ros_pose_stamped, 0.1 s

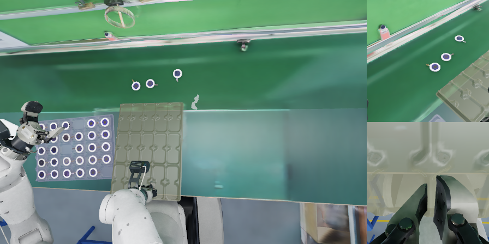R 228 41 91, -4 1 -100, 0 -100 -1, 5. L 519 312 301, 76 -64 -11, -64 -77 0, 126. Camera 453 -205 835, 6 15 -99, 0 -99 -15
right_pose: {position: {x: 0.2281, y: 0.0411, z: 0.0912}, orientation: {x: -1.000, y: 0.000, z: 0.019, w: 0.005}}
right_gripper: {position: 0.0052}
left_pose: {position: {x: 0.5191, y: 0.3115, z: 0.3006}, orientation: {x: 0.700, y: -0.254, z: 0.628, w: 0.227}}
left_gripper: {position: 0.1262}

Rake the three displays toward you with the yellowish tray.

right_pose: {position: {x: 0.2347, y: 0.0252, z: 0.0629}, orientation: {x: -0.999, y: 0.001, z: -0.035, w: -0.001}}
right_gripper: {position: 0.0027}
left_pose: {position: {x: 0.5189, y: 0.3115, z: 0.3007}, orientation: {x: 0.699, y: -0.254, z: 0.628, w: 0.228}}
